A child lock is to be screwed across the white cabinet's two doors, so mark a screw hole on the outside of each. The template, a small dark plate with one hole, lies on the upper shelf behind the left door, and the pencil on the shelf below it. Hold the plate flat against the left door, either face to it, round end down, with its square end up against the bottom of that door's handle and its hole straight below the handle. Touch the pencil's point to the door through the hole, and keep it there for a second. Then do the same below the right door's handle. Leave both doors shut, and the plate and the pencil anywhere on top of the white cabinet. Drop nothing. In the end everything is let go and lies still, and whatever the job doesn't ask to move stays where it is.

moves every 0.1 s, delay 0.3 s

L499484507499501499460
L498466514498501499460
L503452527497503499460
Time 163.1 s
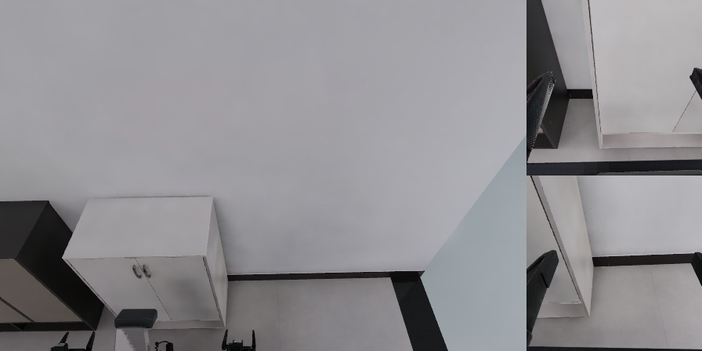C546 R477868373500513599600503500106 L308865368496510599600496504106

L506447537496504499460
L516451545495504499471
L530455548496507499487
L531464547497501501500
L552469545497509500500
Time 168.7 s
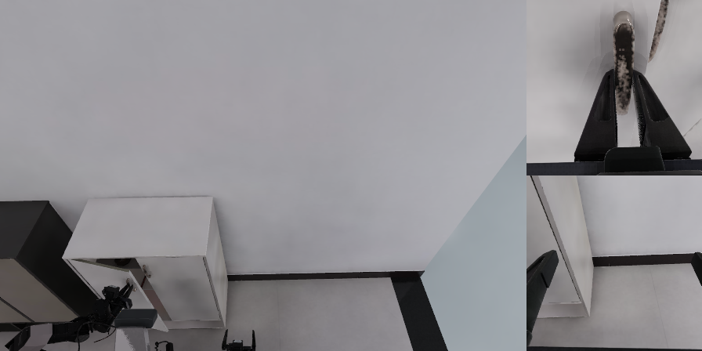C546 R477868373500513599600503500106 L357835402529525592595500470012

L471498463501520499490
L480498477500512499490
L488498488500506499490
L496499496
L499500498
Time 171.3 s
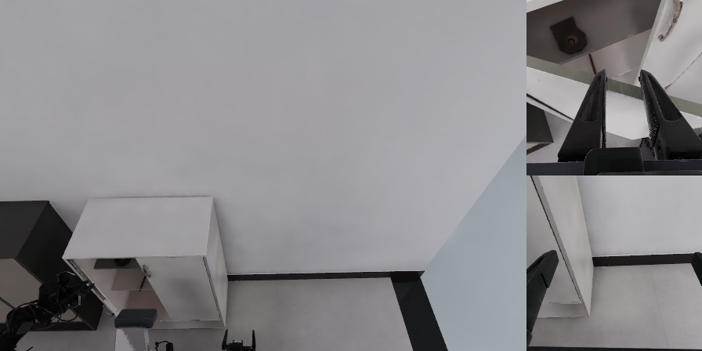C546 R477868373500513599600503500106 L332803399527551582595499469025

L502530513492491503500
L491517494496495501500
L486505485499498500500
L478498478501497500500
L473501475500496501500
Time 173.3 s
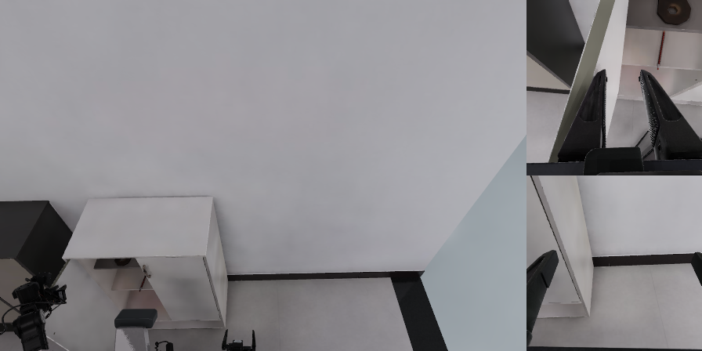C546 R477868373500513599600503500106 L298813395487561578599500516025

L516501496499505500500
L521501495500507499500
L522500494500507499500
L515500495500505500500
L511500497500505500500
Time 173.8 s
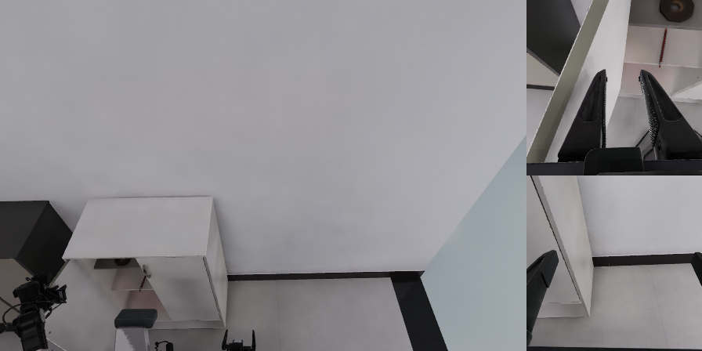C546 R477868373500513599600503500106 L302814394490562578599500513025

L504501498
L502501499
hold
hold
hold
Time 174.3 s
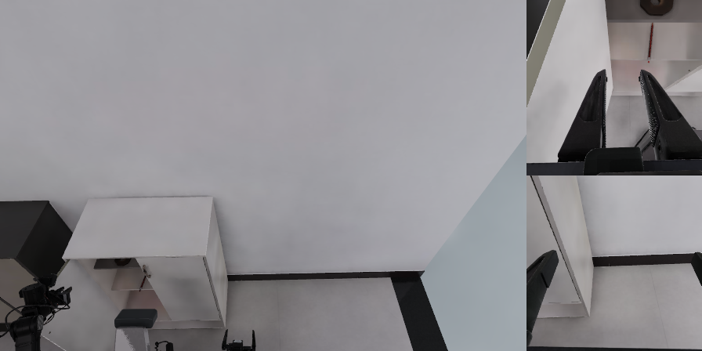C546 R477868373500513599600503500106 L306814393494562578600500507025

hold
L510502500502506500540
L520504501503511500540
L530513504505516500540
L538519509506521500540
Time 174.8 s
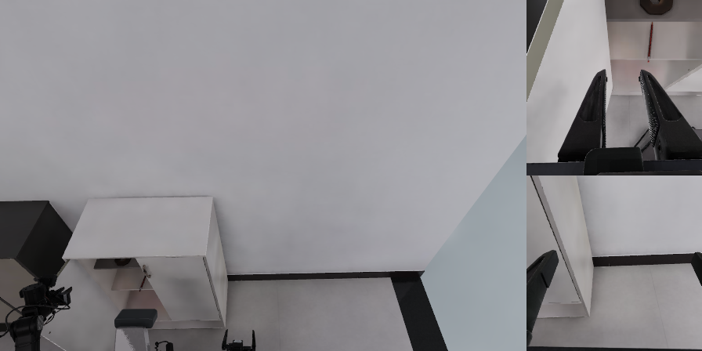C546 R477868373500513599600503500106 L307814393496561579600500505039

L536535519504517500529
L531545530504511500513
L524553537502505500500
L517555542500500501500
L511554548499497501500
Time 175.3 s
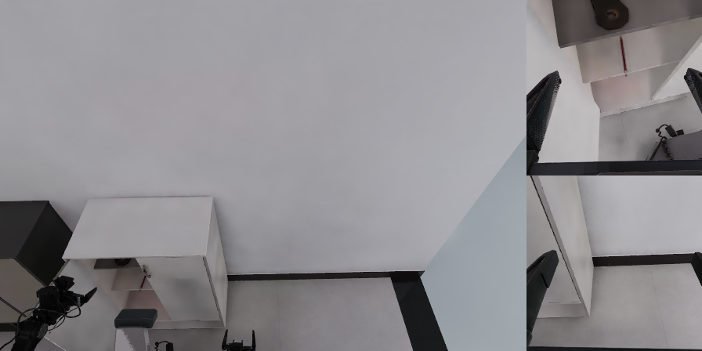C546 R477868373500513599600503500106 L322824402516551585598502480098

L508552550498497500500
L503546555499495500500
L500541558500494499500
L499535557500495499500
L497531555500495499500
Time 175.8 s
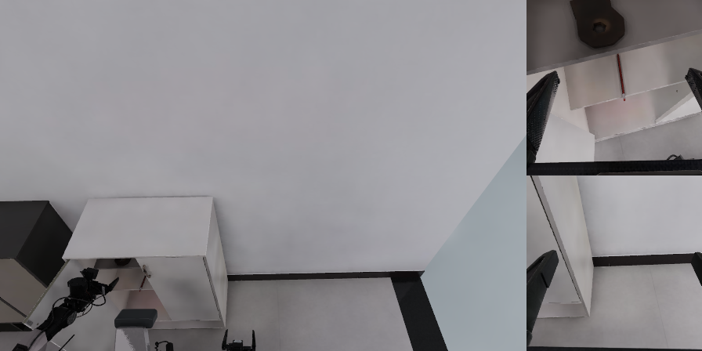C546 R477868373500513599600503500106 L327844423514548587598502483099

L497520542501496499500
L497513528
L498506513
L498500506
L499500502
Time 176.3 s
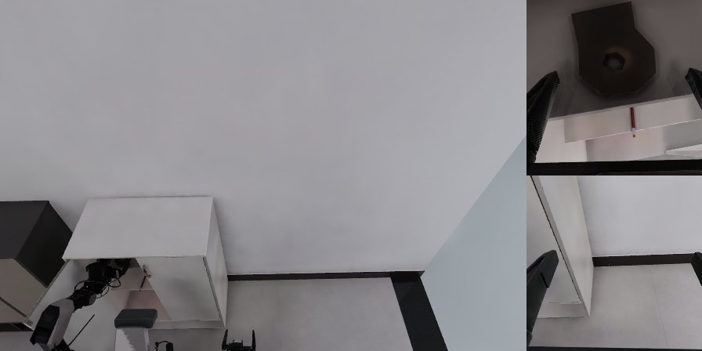C546 R477868373500513599600503500106 L326858447509547588599501490099

hold
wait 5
L501508509497499500500
L502515518494499500500
L502517515494500500500
L501514509496500500500
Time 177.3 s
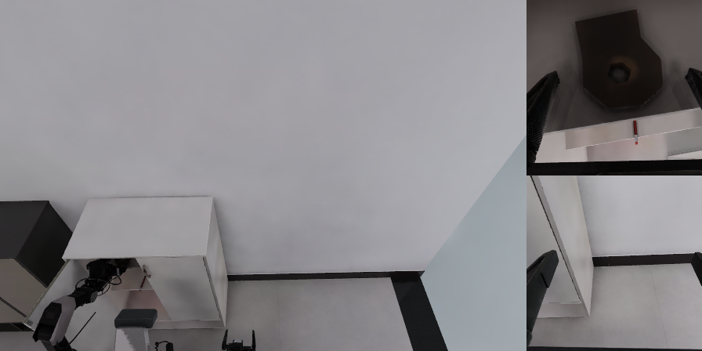C546 R477868373500513599600503500106 L326858451508546588600500491099

L501511505
L501508503
L500507501
L500502500
hold
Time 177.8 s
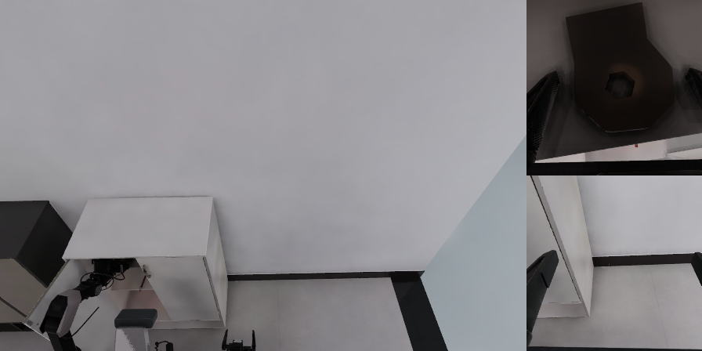C546 R477868373500513599600503500106 L326864455508551585600500491099

hold
L500502500
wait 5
L500501500500500500460
L500501500500500500460
L500501499500500500460
L500500500500500500460
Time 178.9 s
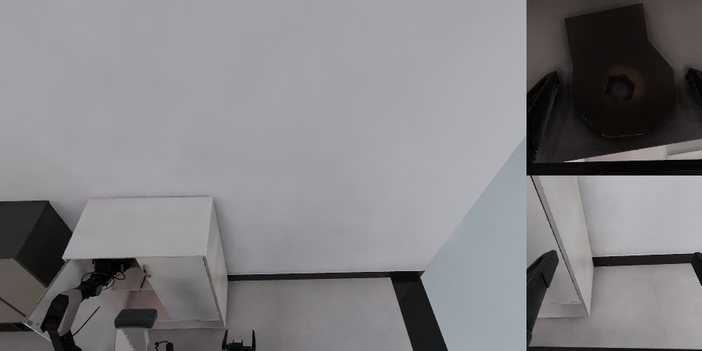C546 R477868373500513599600503500106 L326865456508551586600499491085

L500500500500500500460
L500500500500500500460
hold
hold
hold
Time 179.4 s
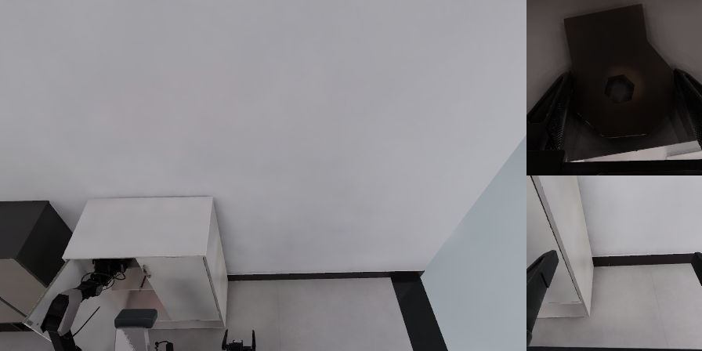C546 R477868373500513599600503500106 L326865456508550586600499491076

hold
L501492492501500500490
L502484484502500500490
L502484480503500500490
L504483483504500499490
L503489491503500499490
L503492497
L502493500
L502493500
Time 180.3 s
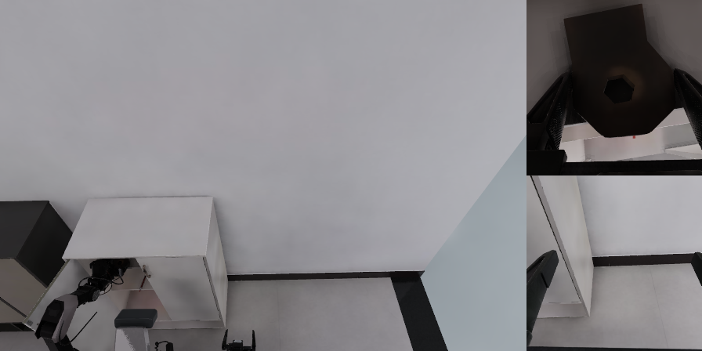C546 R477868373500513599600503500106 L327862449507550586600500492076

L502493500
L502493500
L501494500
L501497500
hold
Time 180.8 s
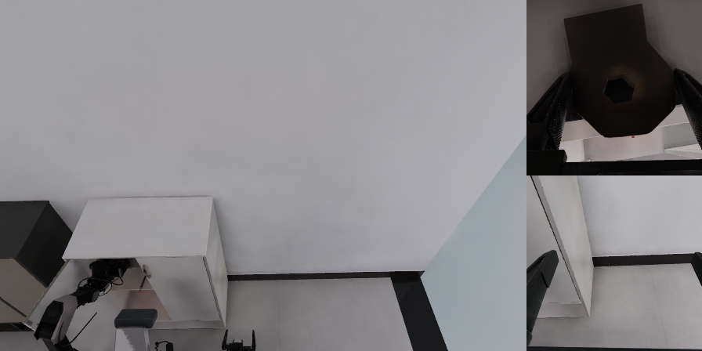C546 R477868373500513599600503500106 L327861449508549587600500492076

hold
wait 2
R494489504501495499492 L505494483499501490490
R487478507502490499492 L510489466497502480490
R477464513503483498495 L515483449495504473490
R472450517505479497500 L517482440493505468490
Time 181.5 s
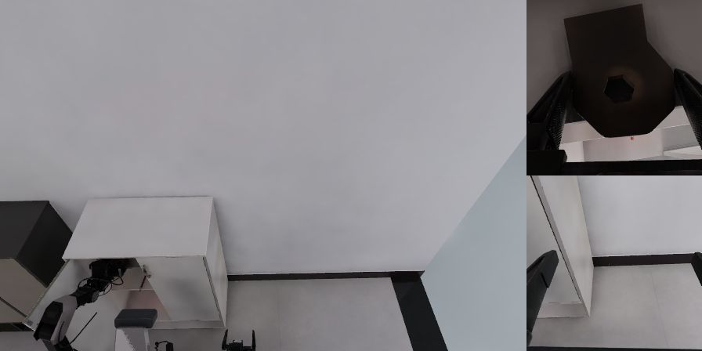C546 R476868374498512599600503501103 L328860447510549587599493492076

R469439521508478498500 L521483438491505467490
R465426524511476499500 L523484441490505468490
R466417527514479499500 L527486445488507469490
R456405531518473499500 L528487448486508469490
R438393537522464499500 L531488456484508470490
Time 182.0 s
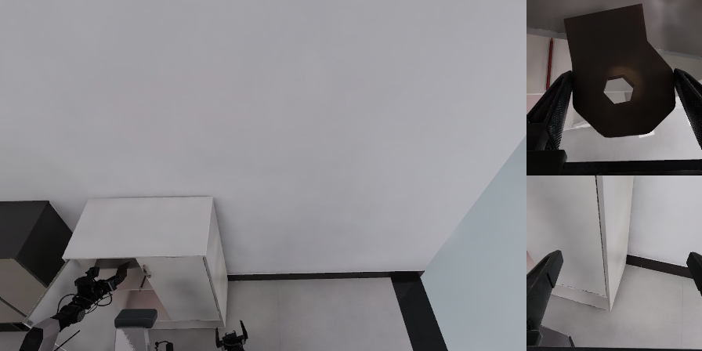C546 R463864379467518593594501533099 L339850420543542580578438490076

R419382544524455499500 L532489461483508471490
R399375549527446499500 L536487469481508472490
R379367554530437499500 L539486475480509473490
R358363557532429499500 L544486483479510475490
R340372557531423499500 L547486489477510476490
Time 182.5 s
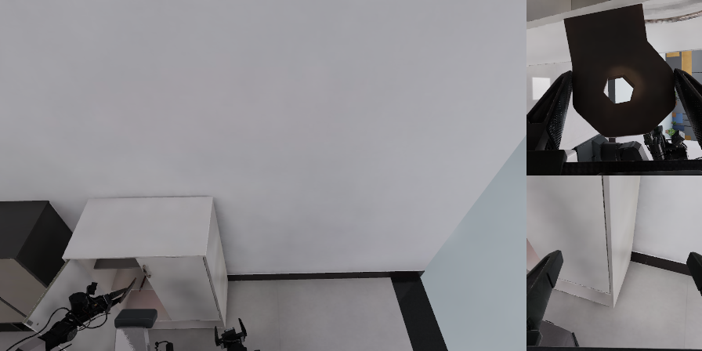C546 R463864380467520592594501533099 L356844399572529563530405510076

R332389550529425500500 L550489495474509477490
R330404542528428501500 L550487499474508478490
R334417533528433503500 L547491500475508481490
R339428525527437505500 L544493501476507483490
R353438519525445506500 L532497501483505489490
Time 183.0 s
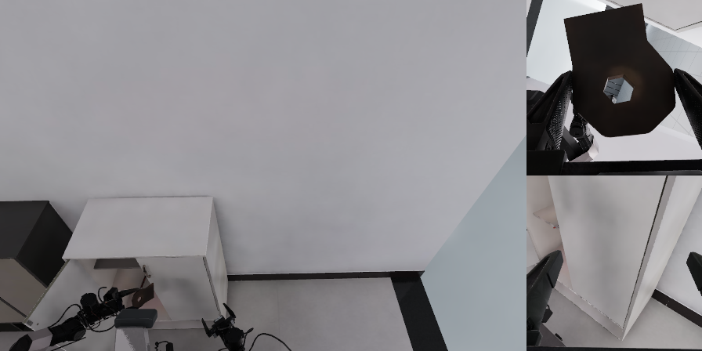C546 R443846387434509574574492567099 L378835395590512543488414549076

R368446514523452507500 L522500501490503494490
R387452510521460507500 L511501501495501497490
R407457508518468507500 L504500501
R427461508515477507500
R447463508513484507500 L501501501
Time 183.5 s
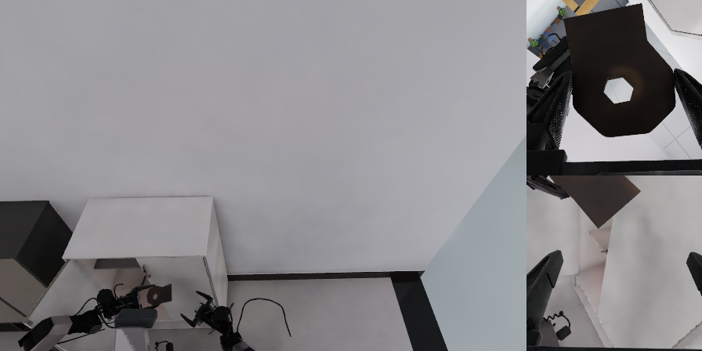C546 R418838390411503545544484588099 L392833395594504534477433571076

R466464509511492508500
R484463512509498508500 L501502501
R492460512508501508500 L501502501
R494459512509501508500
R494458512509501508500
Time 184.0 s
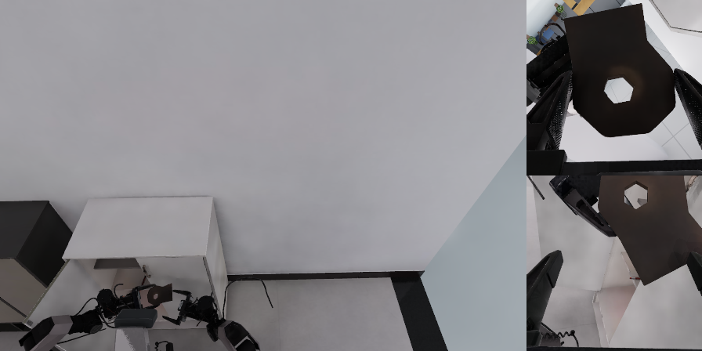C546 R401839389403501525524479595099 L392832395594504534477433571076

R495458512509501508500
R496464510508501507500
R497471508506501506500
R498478506505501504500
R499487503503500503500
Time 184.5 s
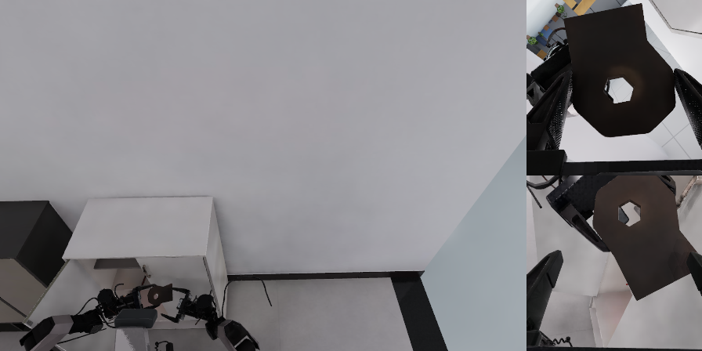C546 R400834390403497525525477594099 L392832396594504534477433571076

R499492501
R500496501
R500498501
hold
hold
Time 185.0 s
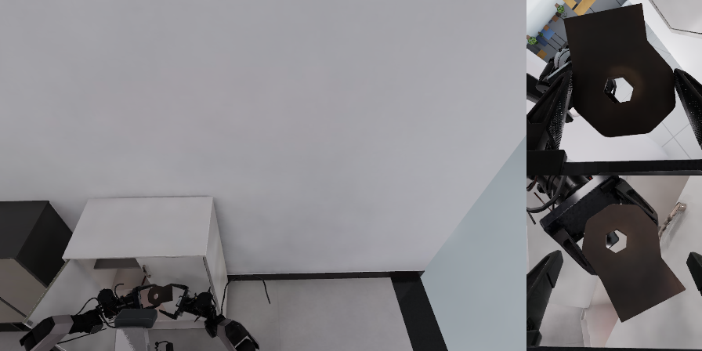C546 R400828392404492525526474593099 L392832396594504534477433571076

R489501503
R478501505499501500500
R476505505
R479506503
R486507504
R491507504
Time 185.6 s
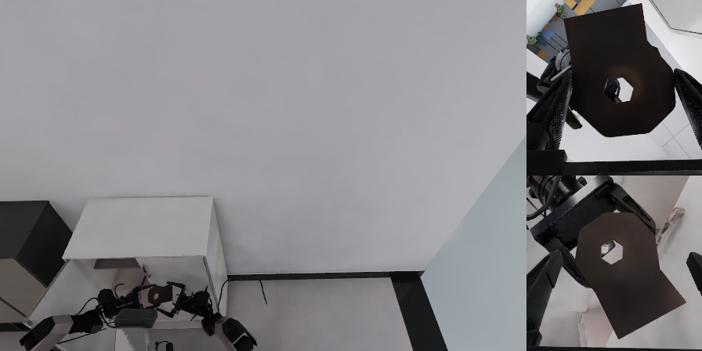C546 R394828393404492526528475593099 L392832396594504534477433571076

R496504503
R498502501
hold
hold
hold
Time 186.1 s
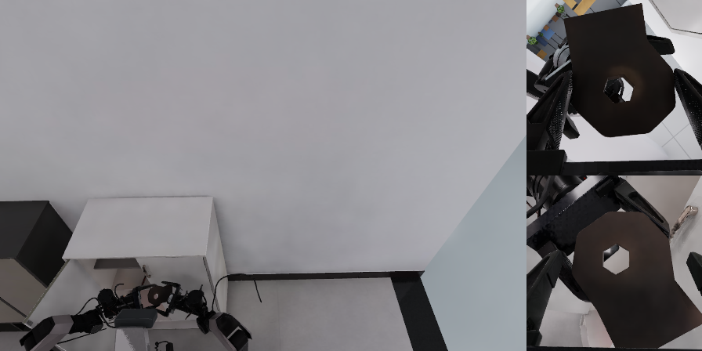C546 R391830395404492526527475593099 L392832396594504534477433571076

R500500500500500500460
R500500499500500500460
R500500500500500500460
R500500500500500500460
R500500500500500500460
R500500500500500500460
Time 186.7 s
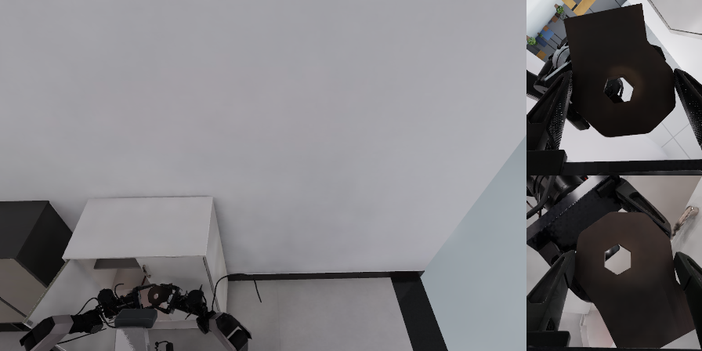C546 R390830394404492526527475593078 L392832396594504535476433571076

hold
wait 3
L500500500500500500522
L500500500500500500522
L500500500500500500518
hold
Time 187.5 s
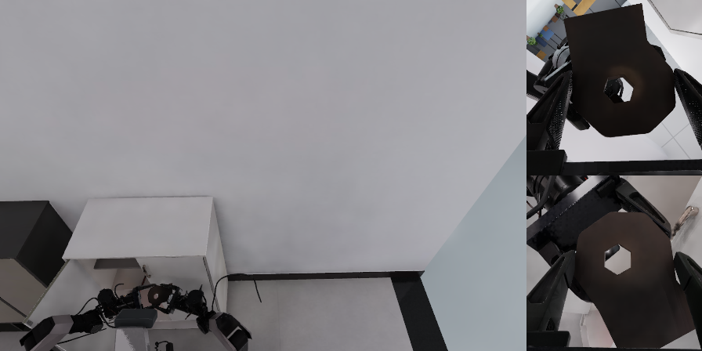C546 R390830395404492526527475593078 L392832396594504535476433571079

hold
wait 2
L484505499
L468510499
L459522508507494507500
L459528515515491512500
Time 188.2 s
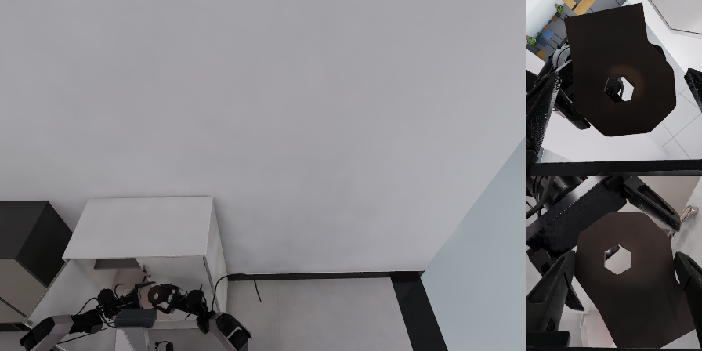C546 R390830395404492526527475593078 L391833395594504533477433571097

R495508507506504494490 L463539520519490518500
R489516514512508487490 L465545526521488523500
R484524517515509480490 L467548529520489525500
R483528518518509476490 L468550530519489526500
R484529516519507474490 L468552531517491528500
